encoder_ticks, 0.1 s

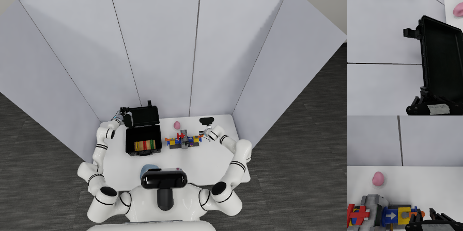R joints 51 77 -148 -63 64 38 40, 523 -274 171, 50 3 -86, 7 -100 0, 25. L joints -42 -90 93 66 -38 -40 -286, 641 285 333, 85 -11 -51, -52 -6 -85, 12. Camera -125 -44 1376, 56 -1 -83, -4 -100 -2
2626,2927,369,1333,2771,2483,2508,25,1567,1019,3111,2798,1614,1594,-1204,12

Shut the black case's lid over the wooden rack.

2626,2927,369,1333,2771,2483,2508,26,1611,1013,3109,2871,1642,1578,-1227,0
